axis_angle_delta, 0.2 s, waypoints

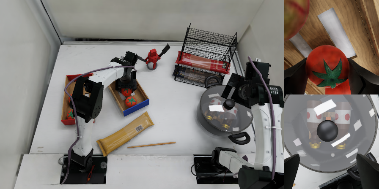R 224 -356 239, 50 -28 -82, -47 -88 1, 87. L 389 124 35, 25 1 -97, 2 -100 0, 56. Camera -155 46 951, 49 -1 -87, 0 -100 1

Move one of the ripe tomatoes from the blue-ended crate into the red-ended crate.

right position: 0.0 0.0 0.0; rotation: -0.37 -0.65 -0.66 0.1; gripper: 8.7
left position: -0.2 -0.3 5.4; rotation: -0.95 -0.24 0.20 0.6; gripper: 5.1
